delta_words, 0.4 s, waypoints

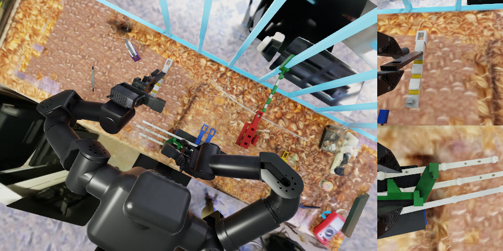R -49 961 -131, -24 95 21, 58 -4 82, 54. L -169 861 182, 19 90 39, -41 43 -80, 22. Camera 996, 0 100 -2, 100 0 0

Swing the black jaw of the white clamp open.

R right 0 close 1 L right 16 up 25 away 33 tipnear 7 tipleft 3 close 1
